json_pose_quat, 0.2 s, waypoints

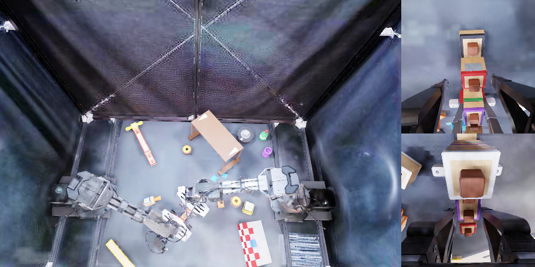R -63 21 58, -19 15 -97, -63 -77 1, 31. L -111 55 51, 20 -17 -96, 63 78 0, 57. Camera -228 6 1245, 42 -3 -91, 1 -100 3
{"right": {"position": [-0.063, 0.021, 0.058], "rotation": [0.037, -0.934, 0.335, 0.117], "gripper": 0.031}, "left": {"position": [-0.111, 0.055, 0.051], "rotation": [0.125, 0.331, 0.934, -0.046], "gripper": 0.057}}

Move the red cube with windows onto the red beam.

{"right": {"rotation": [0.037, -0.935, 0.334, 0.118], "gripper": 0.018}, "left": {"position": [-0.109, 0.059, 0.043], "rotation": [0.127, 0.329, 0.935, -0.033]}}
